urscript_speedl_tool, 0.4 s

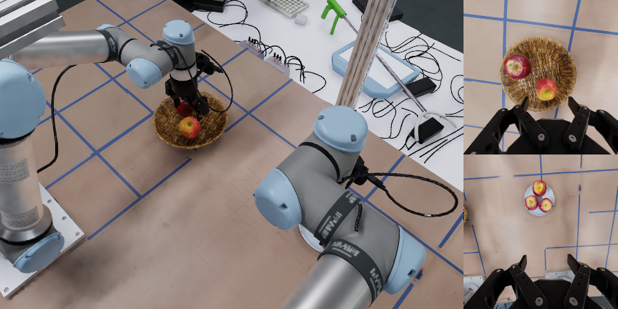R 151 762 340, -2 100 -5, 68 -2 -74, 88. L -136 963 817, 0 100 0, 80 0 -60, 88. Camera 1087, 0 83 56, 100 0 0

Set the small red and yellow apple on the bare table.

speedl(in_tool([0.000, 0.000, 0.000, 0.00, 0.00, 0.00]), a=5) # right
rq_move(0) # right
speedl(in_tool([-0.001, 0.002, -0.002, 0.00, 0.00, 0.00]), a=5) # left
rq_move(0) # left
